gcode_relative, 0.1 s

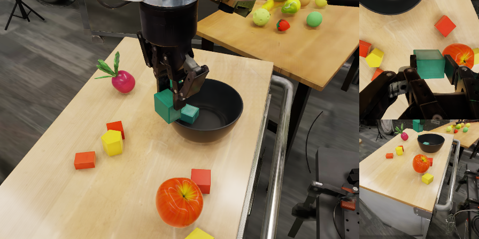R 522 38 195, 1 -3 -100, -80 59 -3, 39. Camera 389 438 549, 20 -69 -69, -96 -28 0

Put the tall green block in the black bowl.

G91 G1 X-4.2 Y-26.2 Z-13.9 A0.0 B0.0 C0.0 S0.4
